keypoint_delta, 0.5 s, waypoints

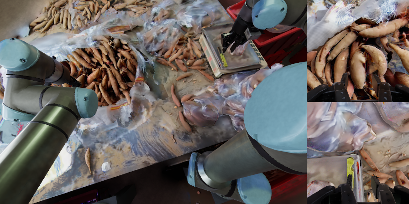R 360 543 512, 0 100 -1, -99 0 -12, 36. L -367 542 339, -14 92 35, -80 -32 50, 47. Camera 1536, -1 92 39, 100 1 0

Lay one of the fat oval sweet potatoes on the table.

R500500500505500501496500500 L492550517497499502504501498
